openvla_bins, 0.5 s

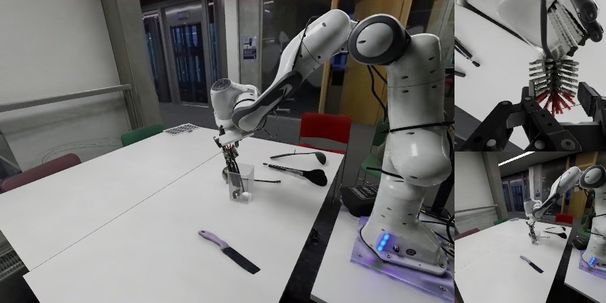R 16 -20 1018, 11 61 78, -93 35 -14, 52. Camera 657, -5 -91 -41

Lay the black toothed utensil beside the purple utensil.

130 139 143 128 128 128 148
